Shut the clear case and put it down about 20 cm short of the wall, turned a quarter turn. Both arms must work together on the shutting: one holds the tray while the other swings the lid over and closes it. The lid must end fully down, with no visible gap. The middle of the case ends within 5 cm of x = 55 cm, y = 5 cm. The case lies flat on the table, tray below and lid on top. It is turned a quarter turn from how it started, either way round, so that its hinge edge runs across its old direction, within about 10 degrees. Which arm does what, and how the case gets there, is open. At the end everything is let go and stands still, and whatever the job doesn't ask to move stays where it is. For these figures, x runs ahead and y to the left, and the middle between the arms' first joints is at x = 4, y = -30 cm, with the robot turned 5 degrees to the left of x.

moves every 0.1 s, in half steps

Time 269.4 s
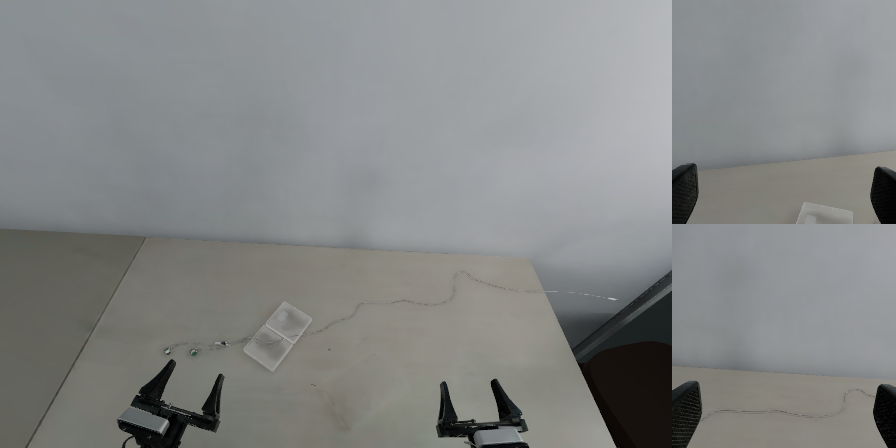C546 R571677314493493600600500507100 L436676317523491597597504477100

L500504508490500505500
L503506518482498509500
L504512530471498514500
L506512536465498518500
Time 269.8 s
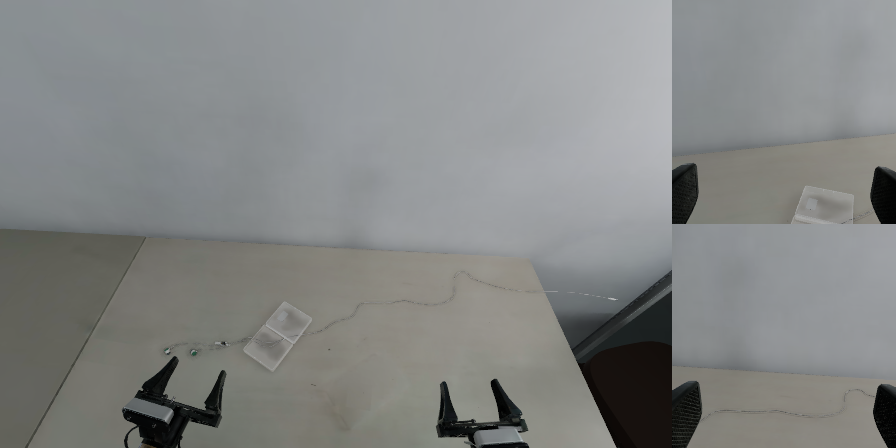C546 R571677314493493600600500507100 L436678320522503597597505477100

L508516544461498520491
L509520548457500522491
L511526549457502522482
L513532551457502522486
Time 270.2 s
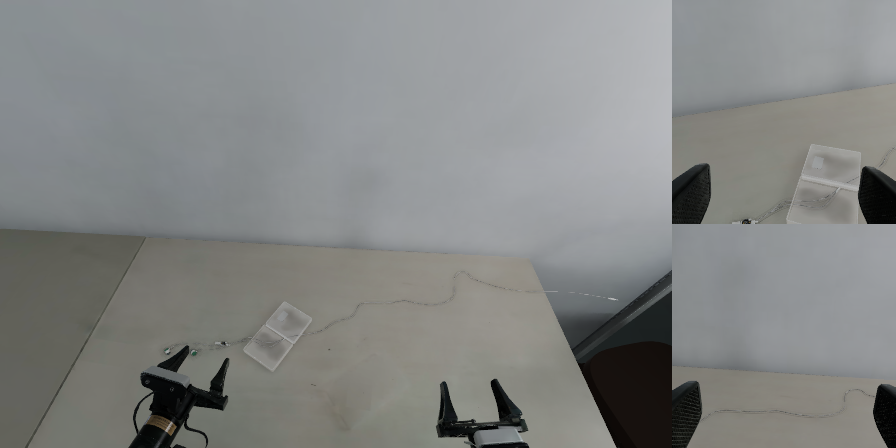C546 R571677314493493600600500507100 L437681326521525595597509476086

L515538553455504521476
L515542553455506519483
L517548553455510519475
L519554553455510515483
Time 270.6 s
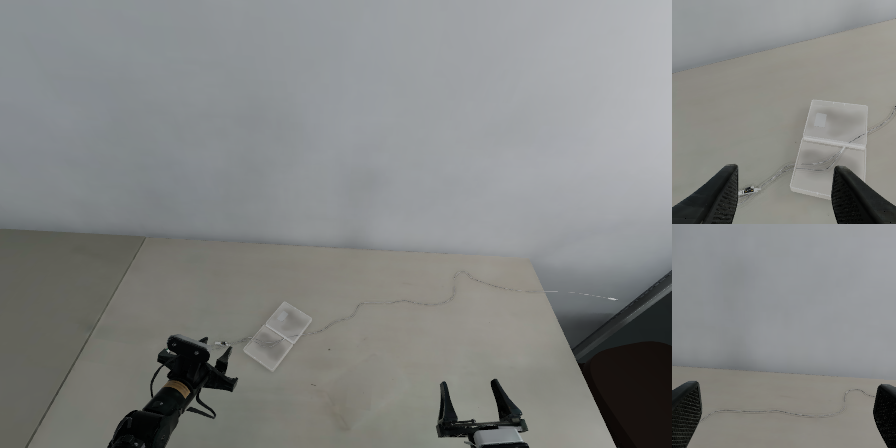C546 R571677314493493600600500507100 L439689335518553582594515470051

L521562553455510513477
L521566551455510513485
L519572547457510512483
L521576545457510510490
